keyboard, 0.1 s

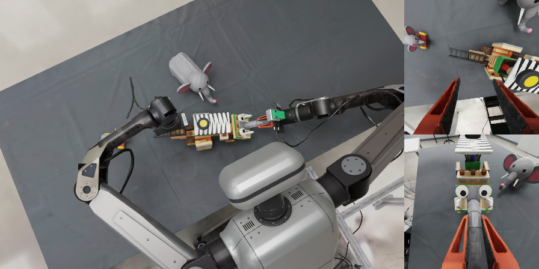R 222 1134 283, -83 55 -7, -8 0 100, 21. L -104 1049 238, 2 100 2, 96 -3 29, 57. Camera 1281, 0 98 21, 100 0 0

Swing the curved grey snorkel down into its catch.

R> a2 r1 w1 i1 x5 L> z2
